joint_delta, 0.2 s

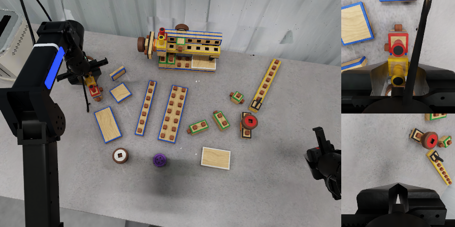R joints -25 74 46 -38 -10 45, 273 -351 182, 42 0 -91, 85 35 39, 0. L joints 7 156 143 -75 1 -20, 510 319 61, -1 -1 -100, -47 88 0, 31. Camera 134 1 757, 37 3 -93, 8 -100 0

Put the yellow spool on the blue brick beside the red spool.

L502490476516500498469
